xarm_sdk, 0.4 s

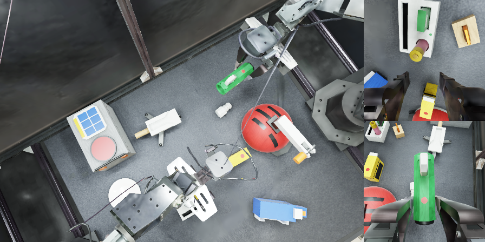R 245 -192 186, -7 61 -79, 99 12 0, 31. L 49 47 100, -21 -23 -95, 97 7 -23, 42. Camera 131 52 753, 15 -8 -99, -51 -86 0
right.set_servo_cartesian([244.8, -192.5, 185.7, 179.7, -37.7, 97.3])
right.set_gripper_position(499)
left.set_servo_cartesian([49.5, 47.1, 100.1, -166.2, 11.8, 97.0])
left.set_gripper_position(663)

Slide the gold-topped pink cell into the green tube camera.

right.set_servo_cartesian([244.8, -192.5, 185.8, 179.6, -37.7, 97.2])
right.set_gripper_position(0)
left.set_servo_cartesian([30.7, 63.0, 105.1, -176.8, 8.0, 94.8])
left.set_gripper_position(673)
